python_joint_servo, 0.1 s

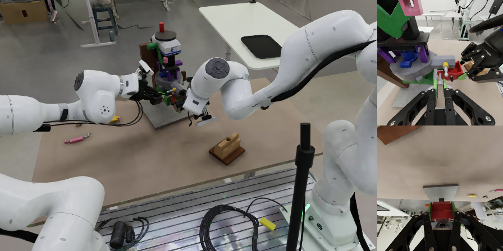R joints 79 -5 -34 -134 -47 152 -107, 443 0 157, 56 13 -82, -21 98 2, 55. L joints -112 -60 88 -141 38 170 34, 501 76 188, 22 -83 -51, -97 -25 0, 19. Camera -397 231 834, 72 -21 -66, -28 -96 0
right.servo_j([1.386, -0.083, -0.601, -2.335, -0.826, 2.653, -1.873])
right.gripper.move(0.055)
left.servo_j([-1.949, -1.041, 1.540, -2.458, 0.656, 2.976, 0.601])
left.gripper.move(0.019)

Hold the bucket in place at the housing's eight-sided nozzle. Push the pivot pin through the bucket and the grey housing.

right.gripper.move(0.015)
left.servo_j([-1.972, -1.034, 1.548, -2.447, 0.653, 2.984, 0.594])
left.gripper.move(0.000)
